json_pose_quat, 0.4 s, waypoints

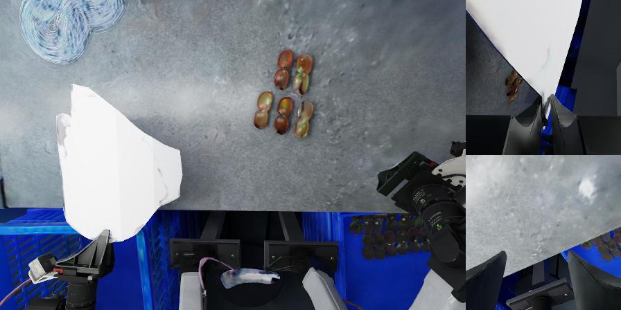R 294 -306 198, 30 -17 -94, -48 -88 1, 66. L 181 328 246, 96 -6 -28, 28 1 96, 8. Camera 449 5 761, -17 7 -98, -1 -100 -7
{"right": {"position": [0.294, -0.306, 0.198], "rotation": [0.047, 0.954, -0.244, 0.168], "gripper": 0.066}, "left": {"position": [0.181, 0.328, 0.246], "rotation": [0.442, 0.575, 0.555, 0.408], "gripper": 0.008}}

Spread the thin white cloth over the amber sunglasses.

{"right": {"position": [0.288, -0.305, 0.205], "rotation": [0.045, 0.954, -0.238, 0.178]}, "left": {"position": [0.181, 0.327, 0.247], "gripper": 0.000}}
